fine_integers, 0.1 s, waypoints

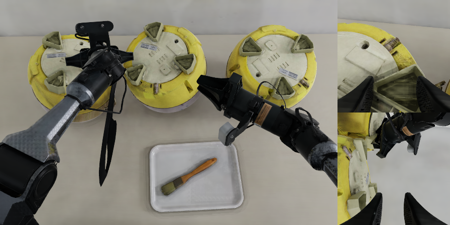R 344 -63 291, 54 84 -5, -1 7 100, 24. L 484 214 215, 65 33 -69, 25 -94 -21, 46. Camera -3 -11 863, 44 4 -90, 2 -100 -4
34407,-6298,29084,5222,19499,18289,2404,48351,21362,21478,-26339,-2272,-10565,4572

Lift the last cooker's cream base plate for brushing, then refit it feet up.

34356,-6296,29160,5216,19497,18286,2504,48306,21143,21091,-26413,-2146,-10532,68
